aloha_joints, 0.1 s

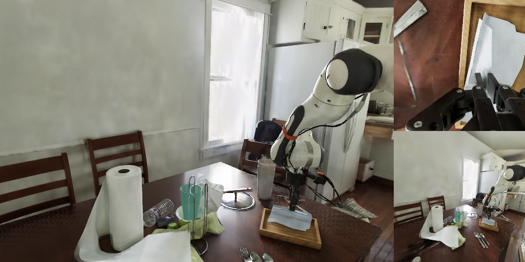R joints -29 31 -15 -121 17 151 -77, 404 -403 72, -1 0 -100, -36 93 0, 9. Camera 174 563 605, 60 -77 -22, -78 -62 2
[-0.504, 0.542, -0.259, -2.114, 0.301, 2.627, -1.346, 0.10]

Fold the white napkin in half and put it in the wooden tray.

[-0.508, 0.559, -0.259, -2.088, 0.306, 2.617, -1.347, 0.00]
